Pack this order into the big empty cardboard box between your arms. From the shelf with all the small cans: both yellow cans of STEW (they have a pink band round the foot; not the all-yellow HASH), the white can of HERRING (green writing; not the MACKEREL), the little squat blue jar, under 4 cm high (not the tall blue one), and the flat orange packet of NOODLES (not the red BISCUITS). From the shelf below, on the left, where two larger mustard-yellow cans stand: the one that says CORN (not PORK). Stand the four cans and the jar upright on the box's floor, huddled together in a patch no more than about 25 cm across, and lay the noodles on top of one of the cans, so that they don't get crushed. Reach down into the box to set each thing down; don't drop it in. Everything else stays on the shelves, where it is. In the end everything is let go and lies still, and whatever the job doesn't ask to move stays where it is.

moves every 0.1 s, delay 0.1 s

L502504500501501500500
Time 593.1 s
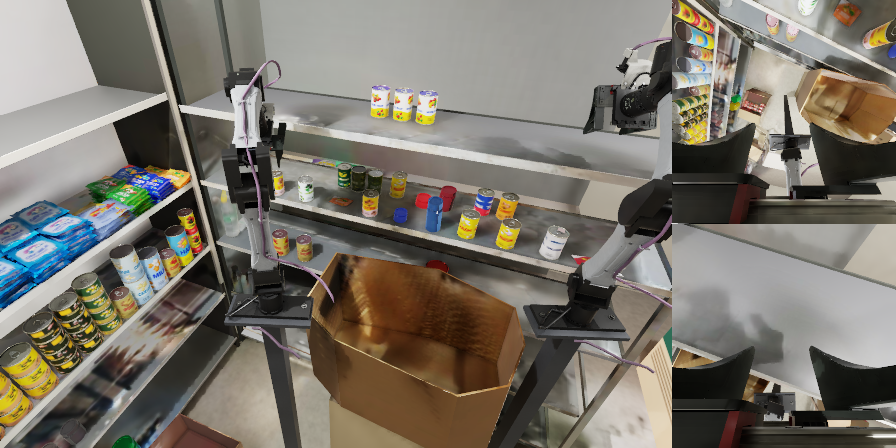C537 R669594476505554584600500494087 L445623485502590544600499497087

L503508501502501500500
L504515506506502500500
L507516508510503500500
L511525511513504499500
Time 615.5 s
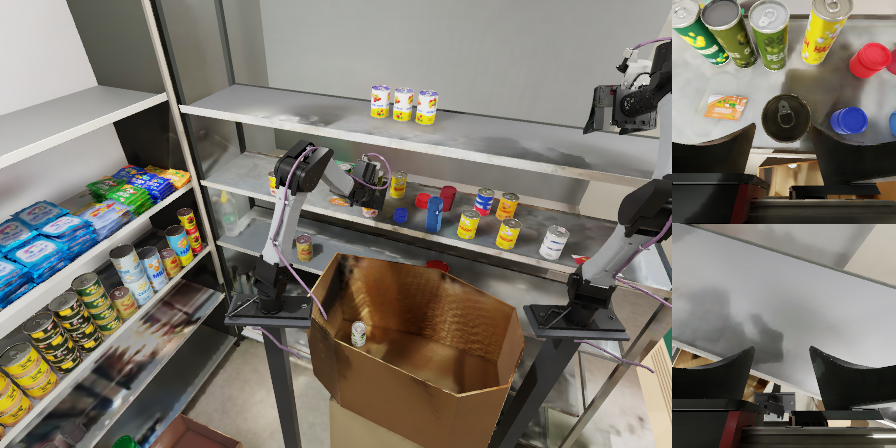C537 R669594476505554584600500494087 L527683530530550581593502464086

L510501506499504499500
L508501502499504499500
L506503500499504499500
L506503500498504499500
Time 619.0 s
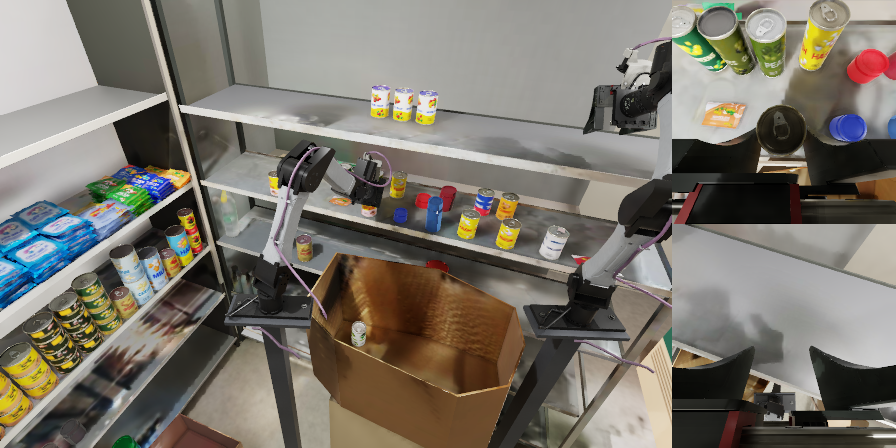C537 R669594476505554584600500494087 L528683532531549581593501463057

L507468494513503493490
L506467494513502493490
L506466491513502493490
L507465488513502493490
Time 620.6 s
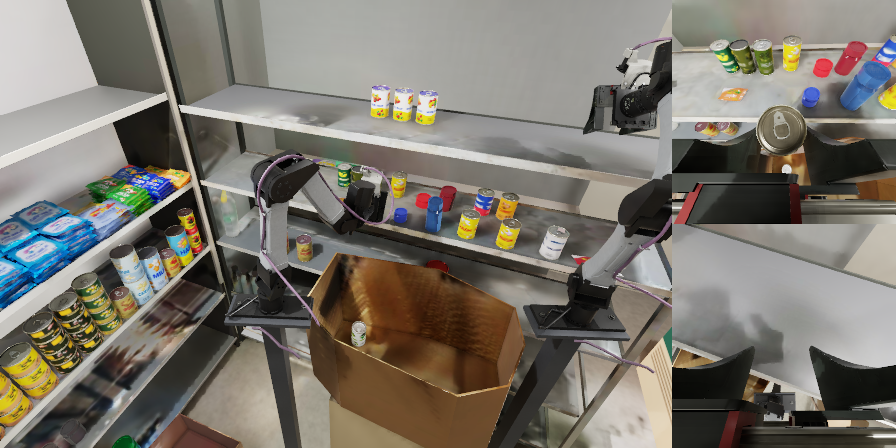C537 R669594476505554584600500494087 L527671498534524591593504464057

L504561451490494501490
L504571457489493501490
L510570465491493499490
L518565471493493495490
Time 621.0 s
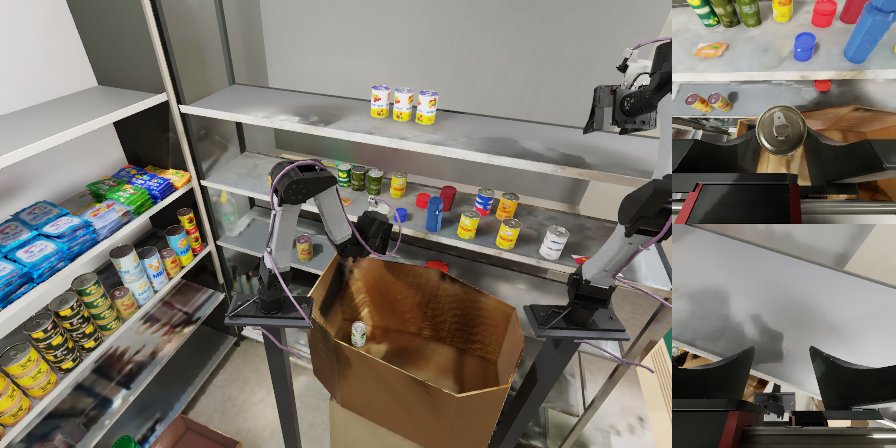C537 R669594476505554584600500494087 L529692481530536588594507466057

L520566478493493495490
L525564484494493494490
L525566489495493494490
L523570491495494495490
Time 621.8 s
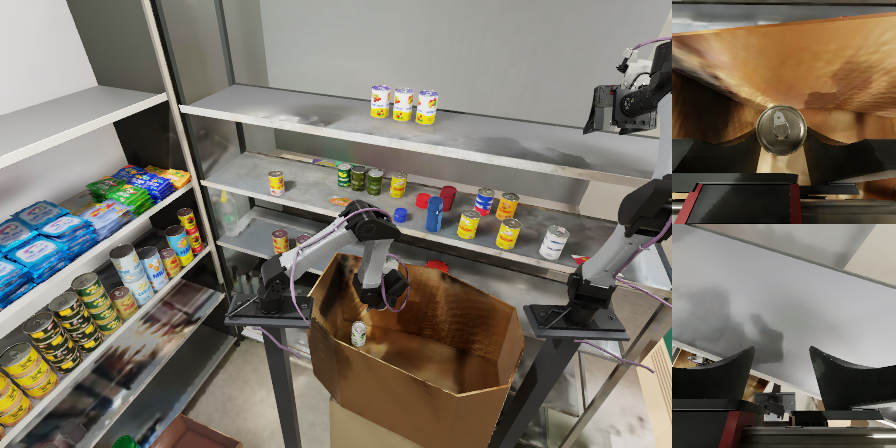C537 R669594476505554584600500494087 L538745473519551584596507474057

L515574496498498496490
L512575497498498497490
L510572497499499497490
L509570497499499497490
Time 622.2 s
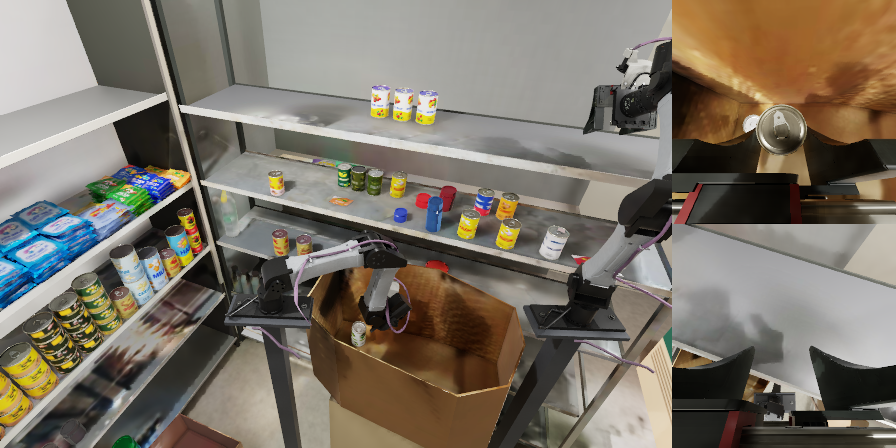C537 R669594476505554584600500494087 L541772473517552584597505477057

L506560496
L504552495
L506539496
L507531496
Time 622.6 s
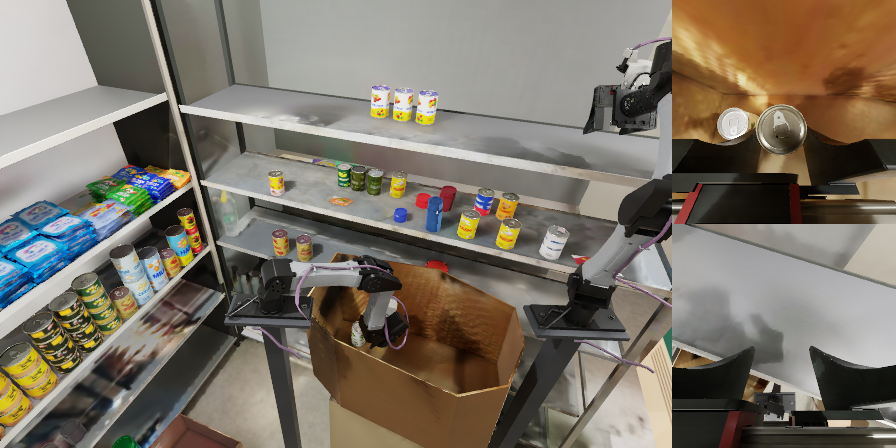C537 R669594476505554584600500494087 L541793473517553583597505477057

L507523496
L506519496
L504515496
L504514496
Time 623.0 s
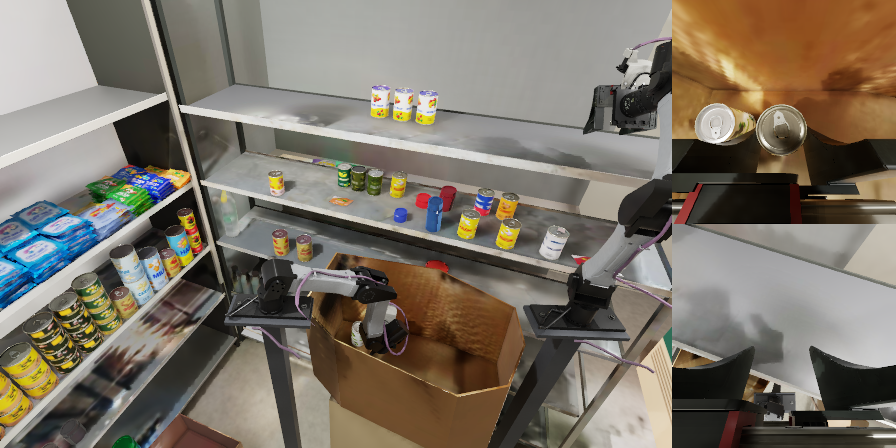C537 R669594476505554584600500494087 L542801474517552583597504478057

L504511497
L504508498
L504505498
L504503498
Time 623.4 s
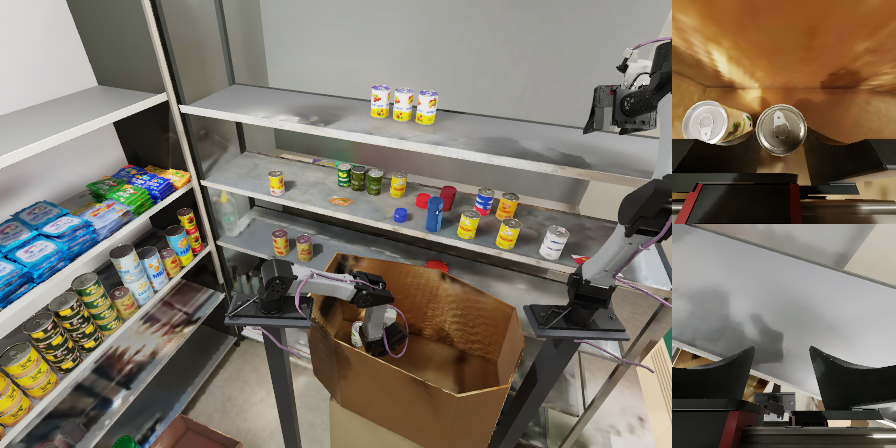C537 R669594476505554584600500494087 L542805474517552584597504478057

L503502497
L502501497
L502501497
L502502496
L502502496
L502501497
L501502497
L502502497
L502502497
L502501497
L502501496
L502502496
L502502496
L501501497
L501501497
L501502497
L502502497
L502502496
L502501496
L502501497
L501501497
L502502497
L502502497
L507494500500500498522
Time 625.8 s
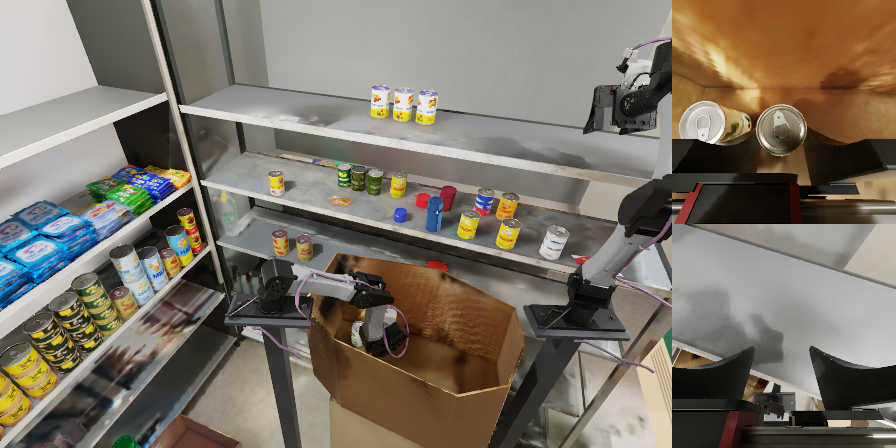C537 R669594476505554584600500494087 L543805474517552584597503478057

L512487504500500497522
L512487503500500497520
L513487503
L518481507500500497500
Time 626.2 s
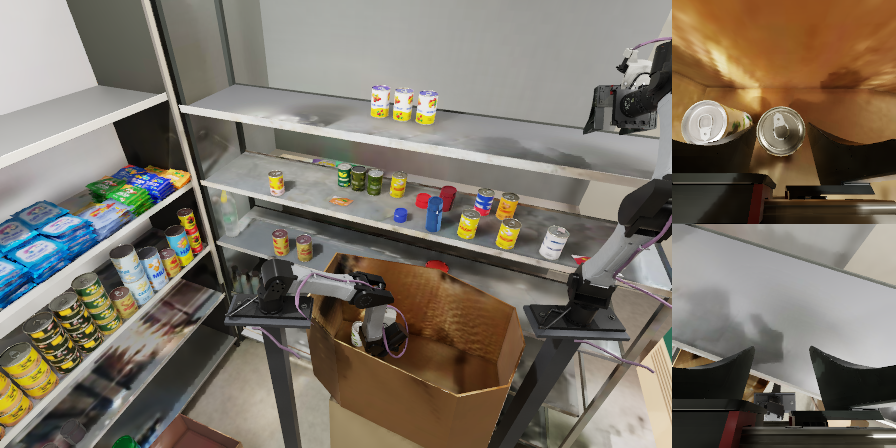C537 R669594476505554584600500494087 L542805474517552583597504478078

L522476510501500497500
L521467509501500497500
L517462507
L512455504
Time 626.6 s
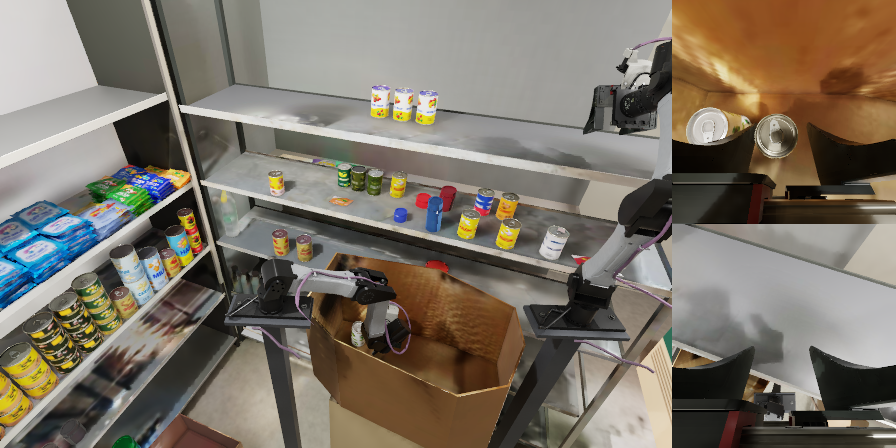C537 R669594476505554584600500494087 L544800475517552584598503478078

L508450503
L504436501
L502425501500502498500
L501414502500503497500
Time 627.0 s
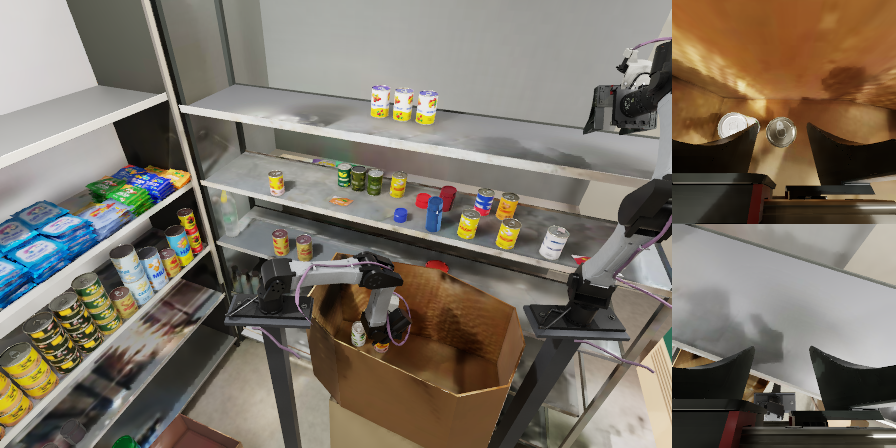C537 R669594476505554584600500494087 L543785475517552584597503478078

L500410503500504497500
L497411502499507498500
L495413502499509499500
L491417502498513500500
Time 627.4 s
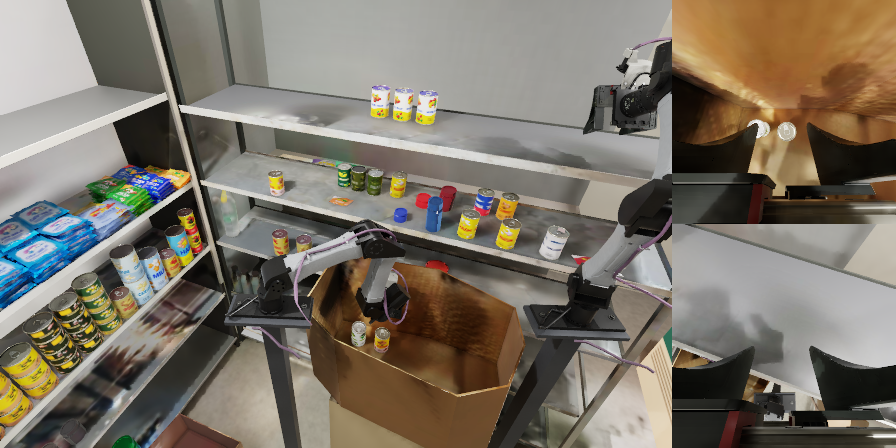C537 R669594476505554584600500494087 L540756476520551584597502476078

L489419503498517500500
L485424504497520501500
L484428503497523501500
L485433504497525501500
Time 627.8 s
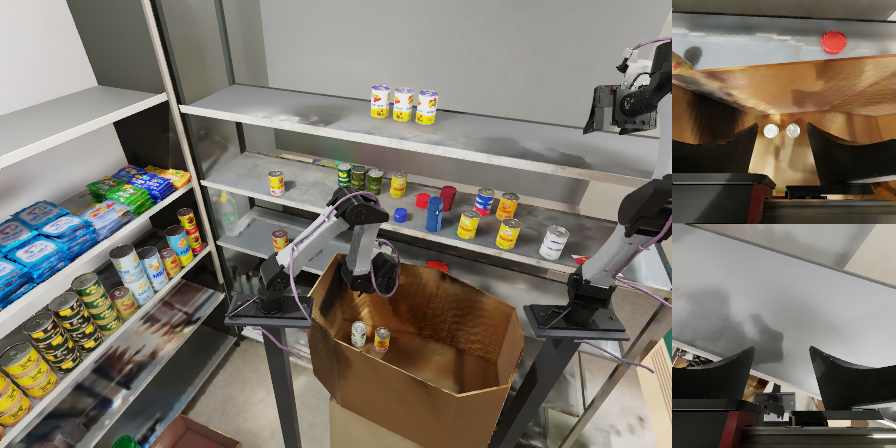C537 R669594476505554584600500494087 L533730479529552581594501466078

L487437505498527501500
L488441506498529502500
L488443506498531502500
L494435513499533501500
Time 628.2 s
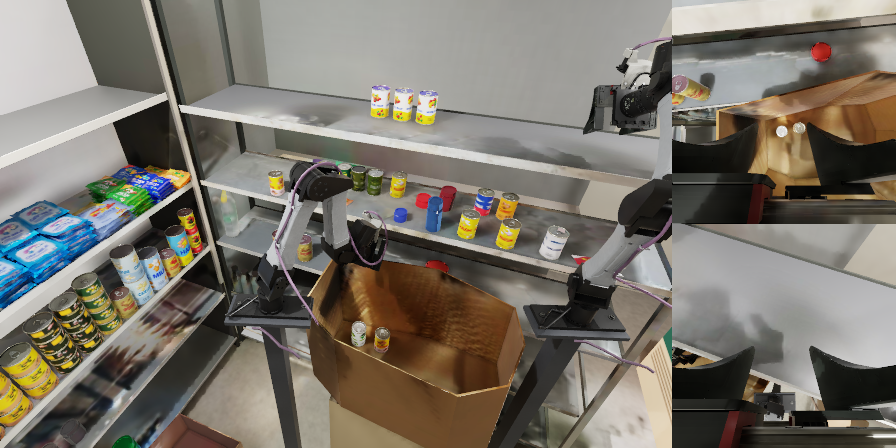C537 R669594476505554584600500494087 L524708485541554573587502450078

L500426519501535499500
L515431528501535497500
L528436535502535495500
L543459532502531496500
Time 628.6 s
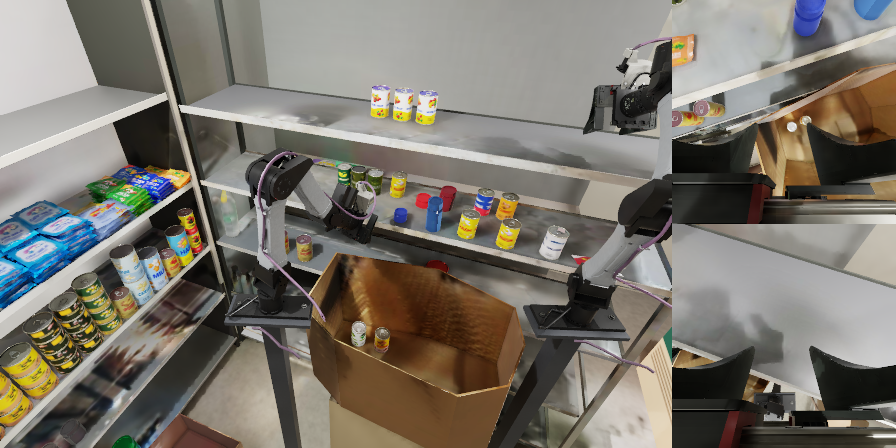C537 R669594476505554584600500494087 L519690495554560559573502432078

L552477528501525496500
L551496518499519498500
L543502512498513498500
L534501505498509498500
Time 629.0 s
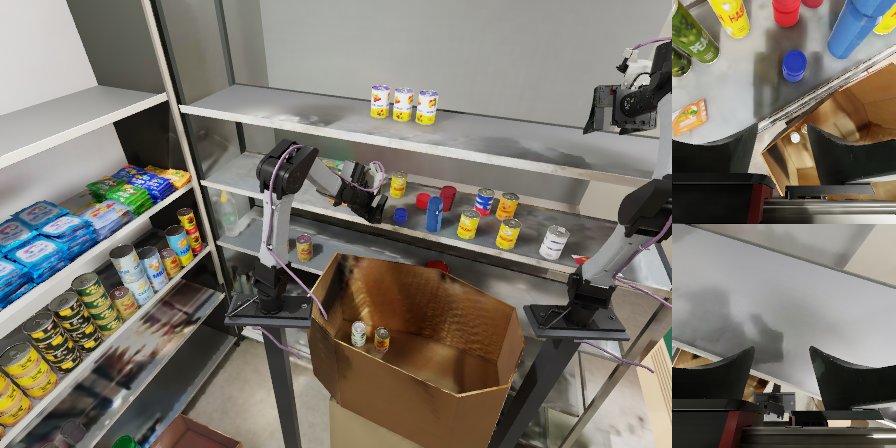C537 R669594476505554584600500494087 L530683508564558550560502420078

L529500499498508498500
L521500494498507498500
L516500492498506498500
L514500491498506498500
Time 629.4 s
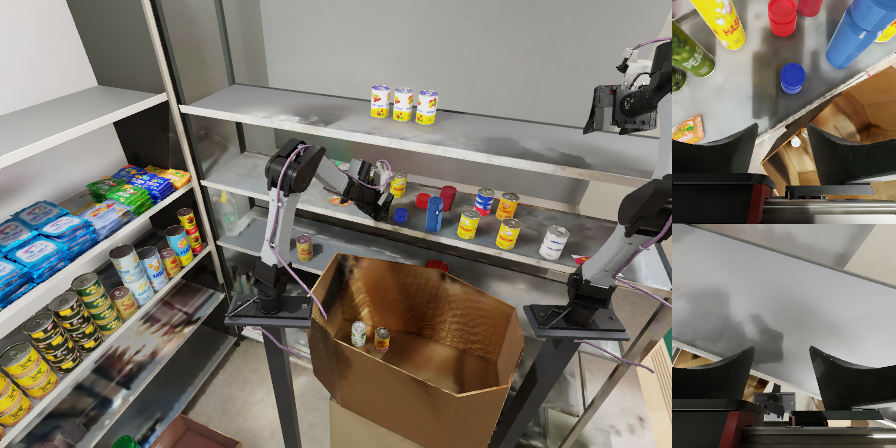C537 R669594476505554584600500494087 L535683511566558548558502419078

L514499491498506498500
L514499491498506498500
L514499491498506498500
L514500491498506498500
L514499491498506498500
L511500492498505499500
L508499494498504499500
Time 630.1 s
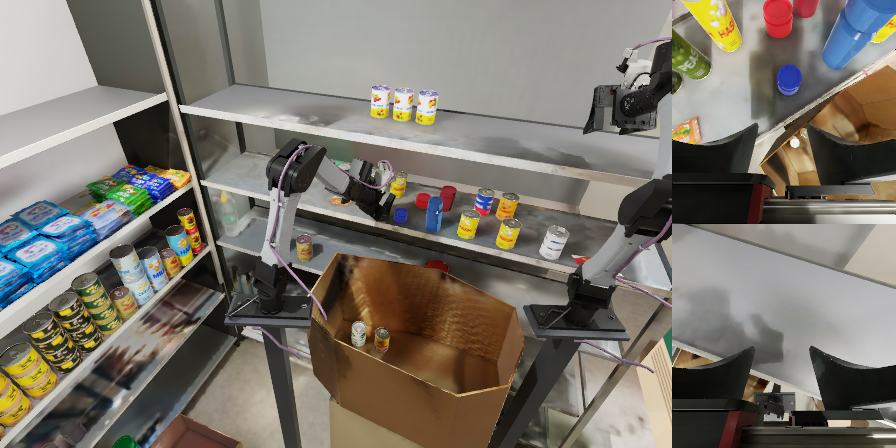C537 R669594476505554584600500494087 L537683511567558547557501418078

L508500494499504499500
L508500494499504499500
L508500494499504499500
L508500494499504499500
L508500494499504499500
L508500494499504499500
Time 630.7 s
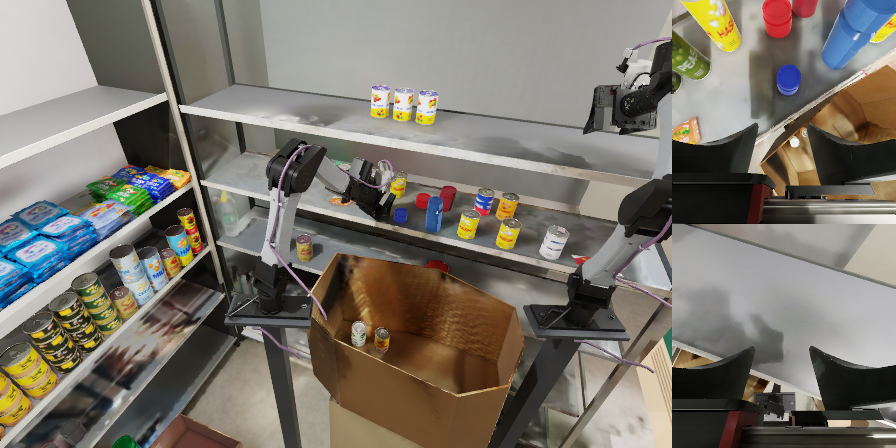C537 R669594476505554584600500494087 L537683511567558546556501417078

L506500495499503499500
L504500497
hold
hold
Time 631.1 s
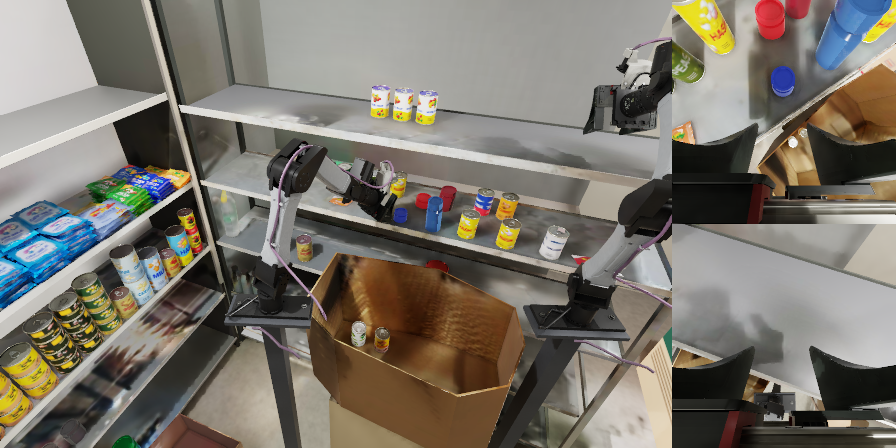C537 R669594476505554584600500494087 L539683509569558544554500416078

hold
L506501503500501500509
L512503508500502500509
L522506514499504501505
L529509517499505501500
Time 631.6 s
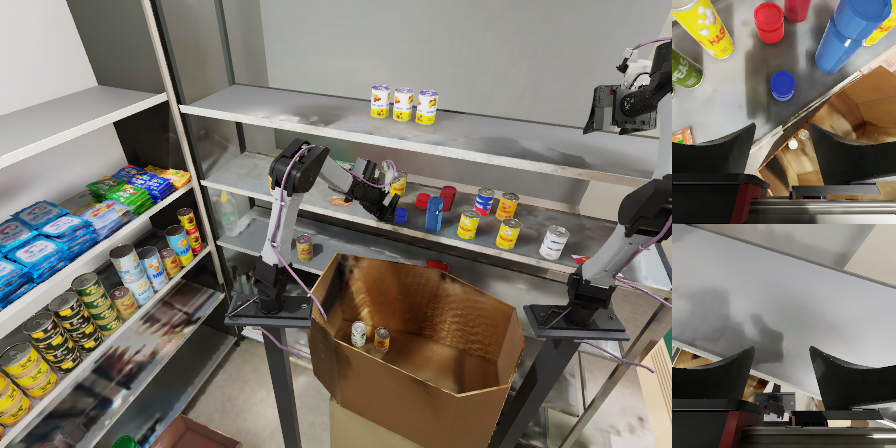C537 R669594476505554584600500494087 L541684511569558543553499415086

L532510518499506502500
L530511517499507503500
L522510514498508505500
L515510511498509507500
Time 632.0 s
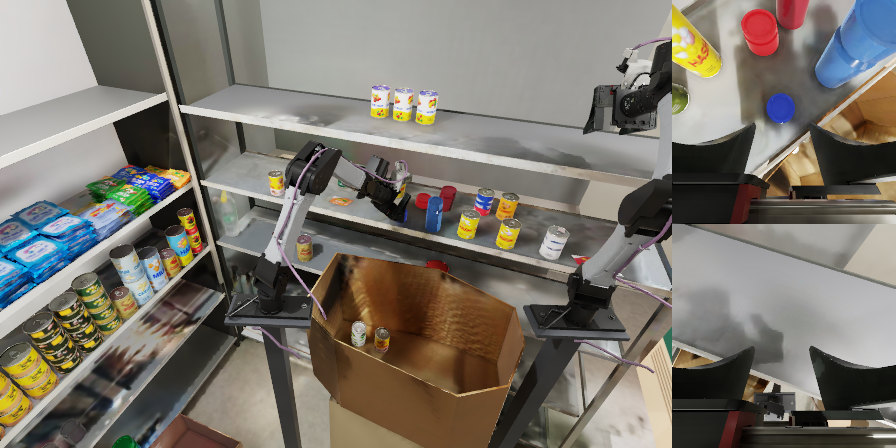C537 R669594476505554584600500494087 L551688517569562536547498412086

L507509506498510508500
L502509504498510509500
L504508503499509508500
L508507505500507506500
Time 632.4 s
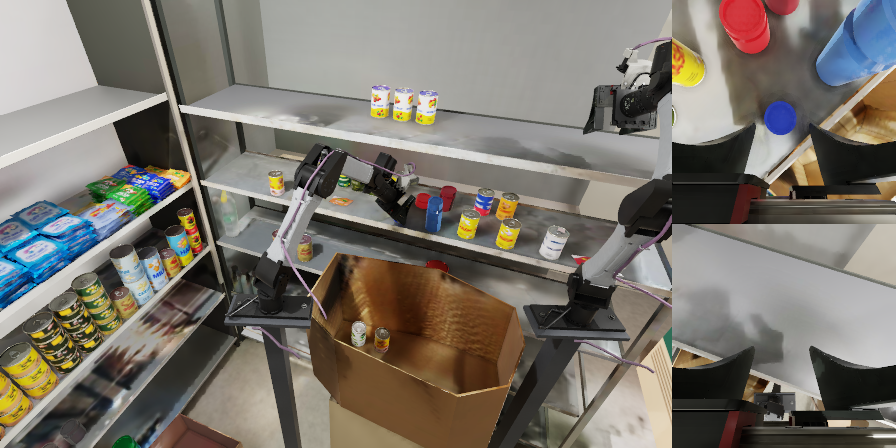C537 R669594476505554584600500494087 L554692519565571526539497408086

L510504505501505503500
L510502503501503501500
L506501502
L502501501
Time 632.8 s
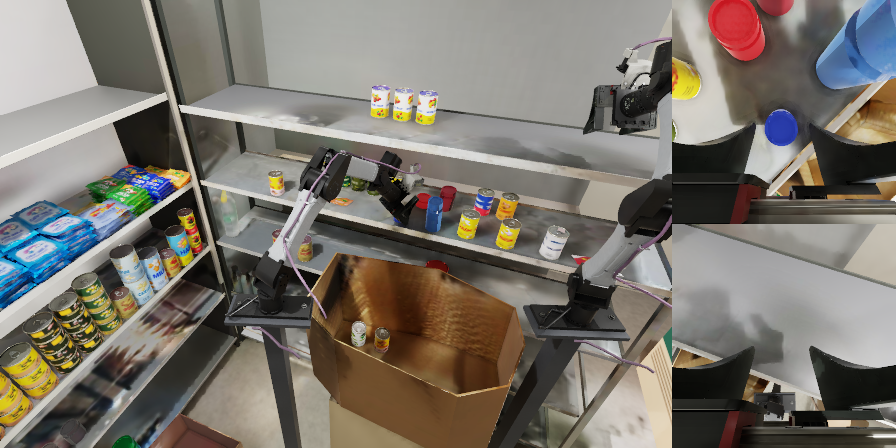C537 R669594476505554584600500494087 L557693520564574523535499406086

L500502500
L499503500
L499503500
L499503500
L499503500
L499503500
L499503500
L499503500
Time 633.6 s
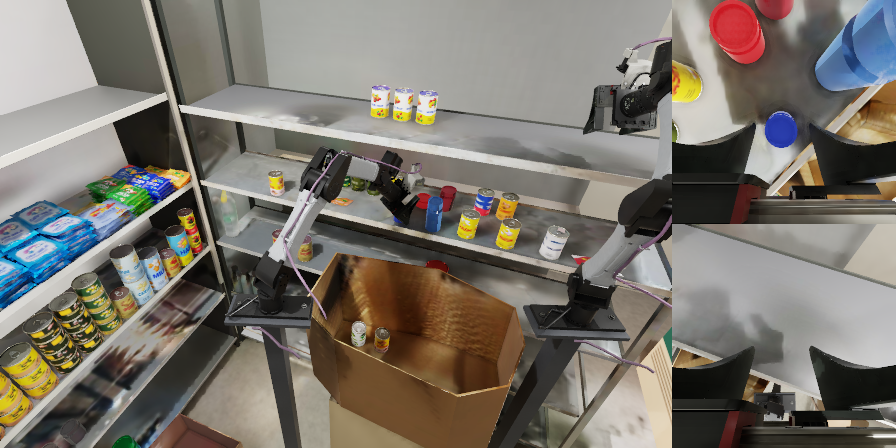C537 R669594476505554584600500494087 L557692520564573523534499406086

hold
hold
hold
hold
L500500500500500500460
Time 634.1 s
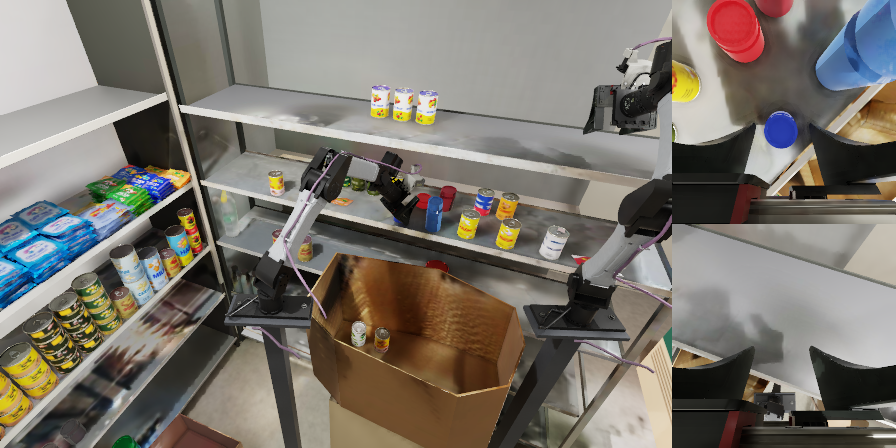C537 R669594476505554584600500494087 L557693520564574522534499406086

L500500500500500500460
L500500500500500500460
L500500500500500500460
L500500500500500500460
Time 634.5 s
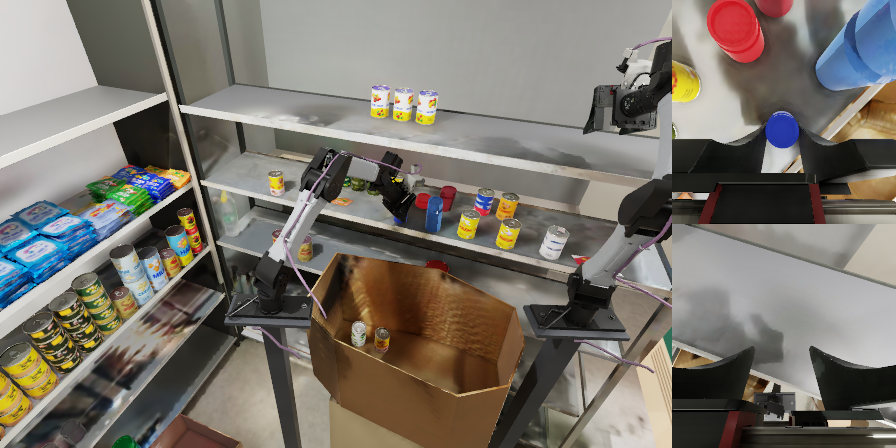C537 R669594476505554584600500494087 L557693520564574522534499406046

L500500500500500500460
L500500500500500500460
L499487500502499497490
L498474500504498495490
L497475500504497493490
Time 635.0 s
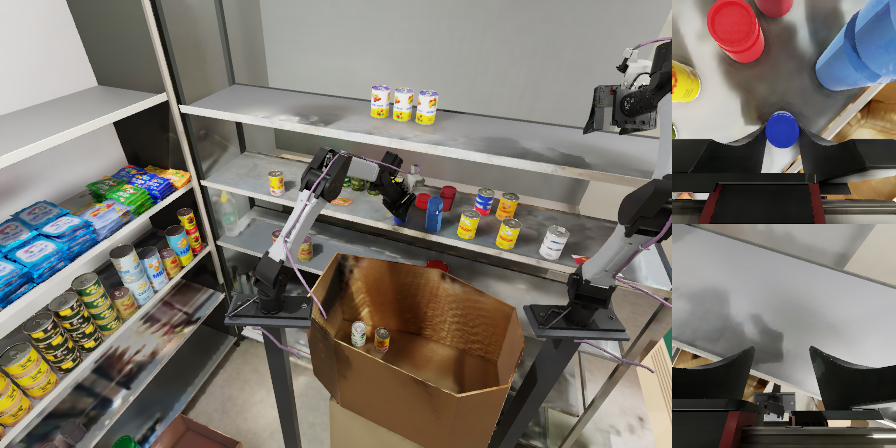C537 R669594476505554584600500494087 L557693520564573523534499406046

L496476499505495491490
L496476499505494489490
L495476498503493489490
L495474497502492490490
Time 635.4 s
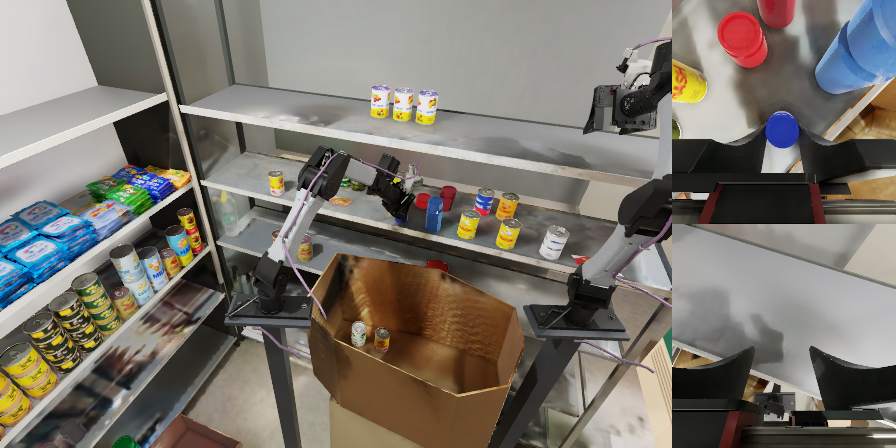C537 R669594476505554584600500494087 L557692520569567528536502407046

L496472495503492489490
L494470494504491489490
L493467492504491489490
L491462488505489489490
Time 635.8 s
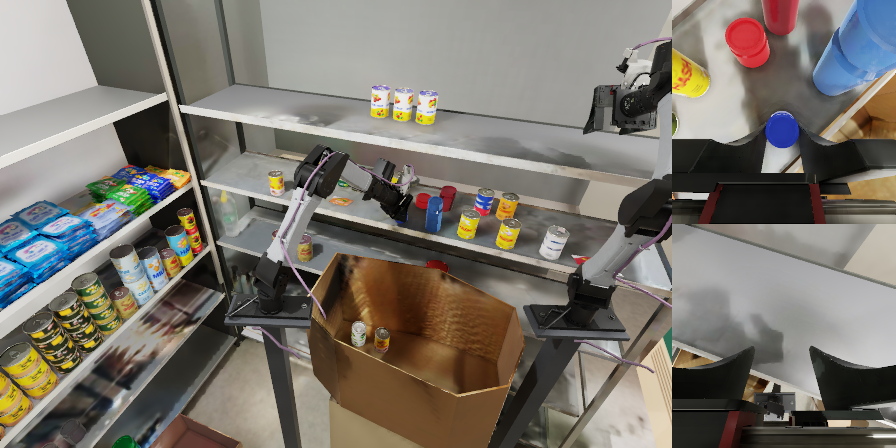C537 R669594476505554584600500494087 L557691519573560533541501409046

L491458485506488489490
L488456477505486490490
L485457473505485490490
L481462471504484492490
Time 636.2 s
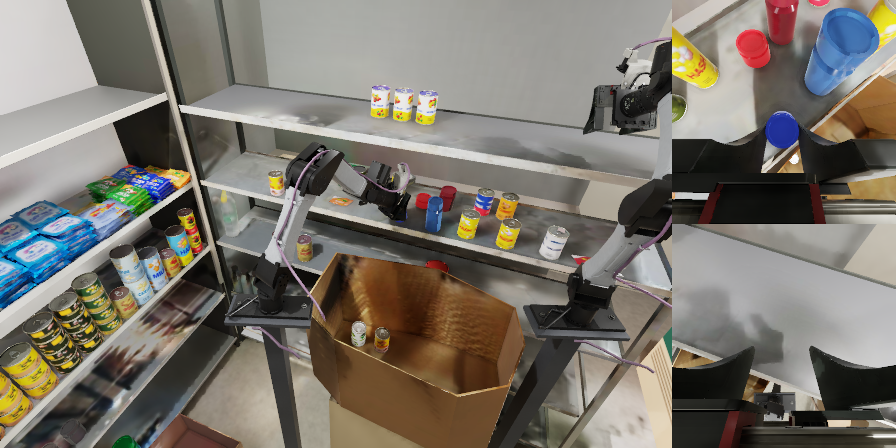C537 R669594476505554584600500494087 L554685512574552542549502413046

L479468470502483494490
L475478466501481496490
L473484462501479497490
L469499457499475498490
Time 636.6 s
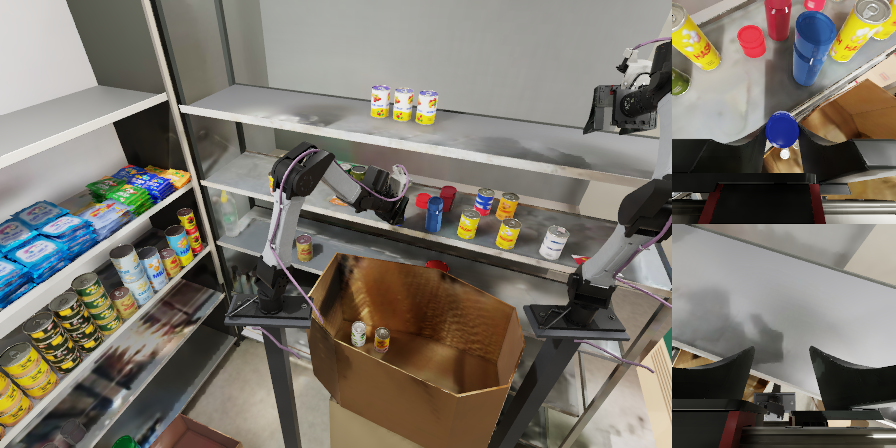C537 R669594476505554584600500494087 L549681499570551550558501418046

L467511455499471499490
L463539456496466502490
L459561459495462504490
L459570465495459503490
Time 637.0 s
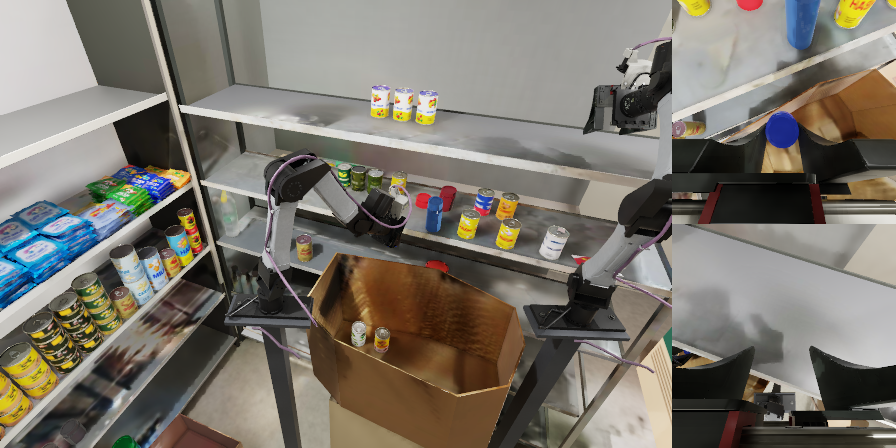C537 R669594476505554584600500494087 L543690480557556560572502431046

L457578468495457504490
L464574473496456501490
L473566477499455496490
L479565480501456494490
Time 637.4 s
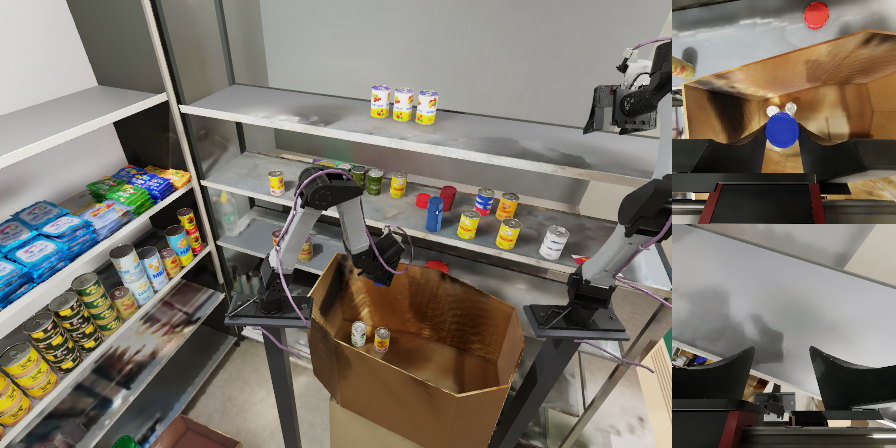C537 R669594476505554584600500494087 L533720465527568568590508457046

L487562481503457490490
L489565483504459489490
L490568483504460488490
L494571487505465487490
